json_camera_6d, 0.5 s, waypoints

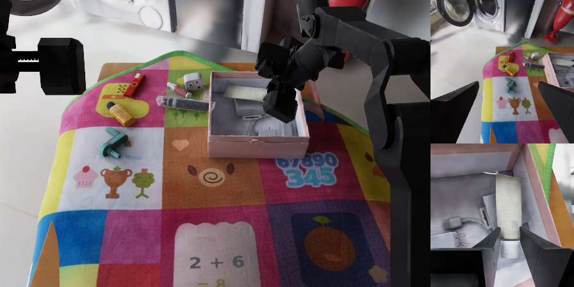R 118 -109 752, -40 31 86, 27 -85 44, 21. L -243 -96 455, 0 -17 99, 100 0 0, 86. Camera 572, 0 -63 -78
{"right": {"position": [0.118, -0.109, 0.752], "rotation": [-0.873, -0.413, -0.260, 0.273, -0.855, 0.441], "gripper": 0.021}, "left": {"position": [-0.243, -0.096, 0.455], "rotation": [-0.002, -0.986, -0.166, 1.000, -0.003, 0.000], "gripper": 0.086}}

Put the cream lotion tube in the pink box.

{"right": {"position": [0.118, -0.106, 0.756], "rotation": [-0.873, -0.412, -0.261, 0.273, -0.856, 0.439], "gripper": 0.047}, "left": {"position": [-0.243, -0.096, 0.455], "rotation": [-0.001, -0.986, -0.167, 1.000, -0.001, 0.001], "gripper": 0.086}}
